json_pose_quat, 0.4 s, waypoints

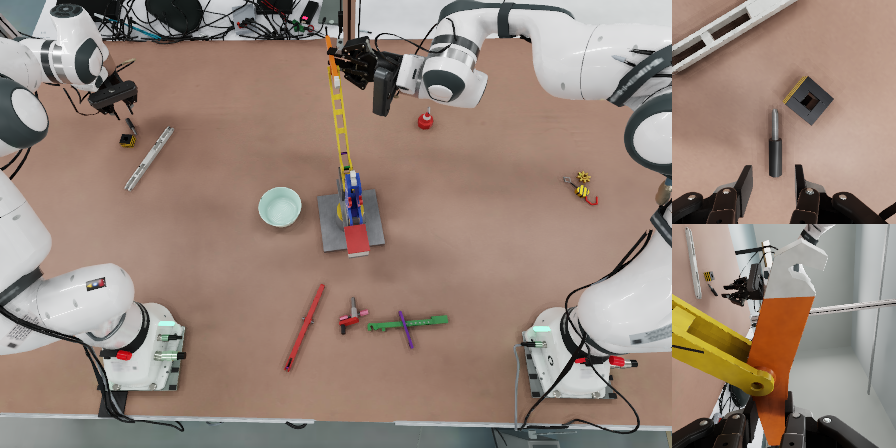R 606 46 326, 36 93 -6, 11 2 99, 26. L 653 706 57, -7 12 -99, -58 80 14, 39. Camera -124 9 1060, 38 3 -93, 2 -100 -3
{"right": {"position": [0.606, 0.046, 0.326], "rotation": [0.095, 0.170, 0.709, 0.678], "gripper": 0.026}, "left": {"position": [0.653, 0.706, 0.057], "rotation": [0.016, 0.309, -0.948, -0.068], "gripper": 0.039}}

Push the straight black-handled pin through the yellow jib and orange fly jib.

{"right": {"gripper": 0.000}, "left": {"position": [0.661, 0.715, 0.028], "rotation": [0.024, 0.309, -0.948, -0.075]}}
